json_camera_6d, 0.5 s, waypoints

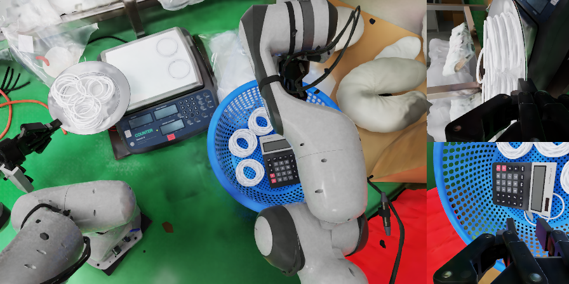R 214 -93 844, 13 72 69, -15 -67 73, 31. L -443 -49 870, 66 -58 48, -21 48 85, 3. Camera 1033, 0 -31 -95
{"right": {"position": [0.214, -0.093, 0.844], "rotation": [-0.980, 0.198, -0.017, -0.148, -0.670, 0.727], "gripper": 0.031}, "left": {"position": [-0.443, -0.049, 0.870], "rotation": [0.725, 0.660, -0.196, -0.207, 0.480, 0.852], "gripper": 0.003}}

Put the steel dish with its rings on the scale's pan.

{"right": {"position": [0.215, -0.093, 0.844], "rotation": [-0.980, 0.198, -0.019, -0.149, -0.670, 0.728], "gripper": 0.031}, "left": {"position": [-0.354, -0.169, 0.919], "rotation": [0.630, 0.740, -0.236, -0.228, 0.466, 0.855], "gripper": 0.000}}
